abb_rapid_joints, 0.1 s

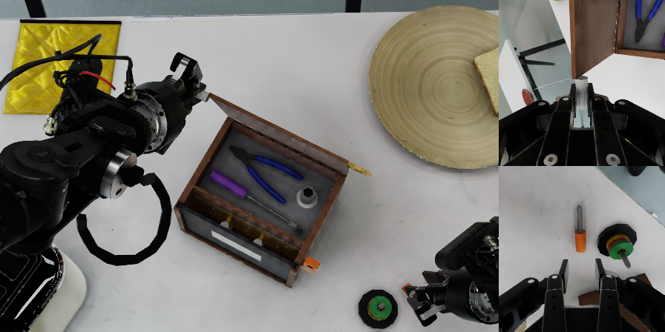R joints 82 -52 -48 99 -82 2 5, 296 -257 61, 26 33 -91, -57 81 14, 35. L joints -114 18 45 -84 -55 7 6, 521 64 279, 57 -33 -75, -65 38 -66, 14. Camera 101 5 1175, 33 -1 -94, -3 -100 0
T_ROB_R: MoveAbsJ [81.9,-52.1,-47.7,98.9,-82.0,2.0,4.7], vmax, fine, tool0;
T_ROB_R: g_MoveTo 34.5;
T_ROB_L: MoveAbsJ [-114.3,18.2,44.9,-83.9,-55.0,6.9,5.6], vmax, fine, tool0;
T_ROB_L: g_MoveTo 14.2;

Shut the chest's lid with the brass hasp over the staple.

T_ROB_R: g_MoveTo 34.3;
T_ROB_L: MoveAbsJ [-114.8,21.2,46.3,-91.8,-53.6,9.3,0.1], vmax, fine, tool0;
T_ROB_L: g_MoveTo 9.3;
